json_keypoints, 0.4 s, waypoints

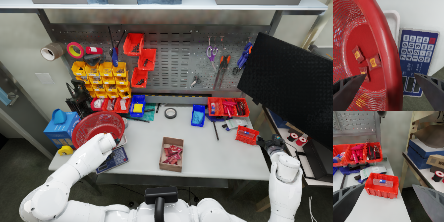R 397 -638 260, 84 -28 -47, -32 -95 0, 77. L 439 344 174, 45 26 -85, -74 -43 -52, 77. Camera -126 -18 1120, 67 -3 -74, -6 -100 -2
{"right": {"points": [296.6, -605.0, 316.8, 412.4, -592.4, 260.3, 381.5, -684.6, 260.1]}, "left": {"points": [384.4, 313.4, 276.8, 402.8, 323.2, 149.0, 474.6, 364.9, 199.5]}}

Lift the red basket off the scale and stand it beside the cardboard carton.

{"right": {"points": [296.6, -605.0, 317.0, 412.4, -592.5, 260.4, 381.4, -684.6, 260.2]}, "left": {"points": [385.9, 315.6, 272.0, 404.9, 326.7, 145.2, 473.9, 367.1, 193.4]}}
